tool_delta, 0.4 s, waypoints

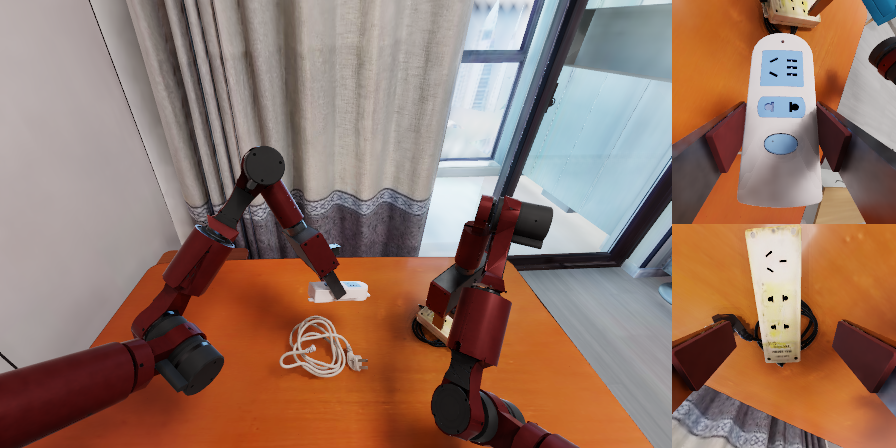R 266 549 444, 4 100 6, -79 7 -61, 83. L -6 458 438, 47 86 -19, 38 -39 -84, 52. Base. Camera 649, 0 56 83, 100 0 0

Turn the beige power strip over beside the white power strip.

R502491521499532497500 L500500500500500500459 B500500500
